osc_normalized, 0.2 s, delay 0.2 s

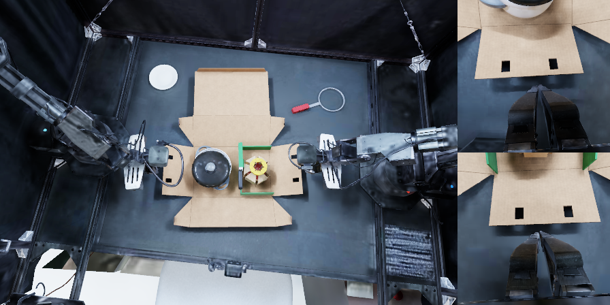R -18 -195 56, -3 35 -94, 99 11 1, 0. L -70 260 58, 2 -36 -93, -99 -12 3, 0. Camera -243 30 897, 29 2 -96, 10 -99 1

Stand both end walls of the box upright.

[-0.001, -0.002, -0.001, 0.000, 0.000, 0.000, 1.00, 0.000, 0.000, 0.000, 0.000, 0.000, 0.000, 1.00]
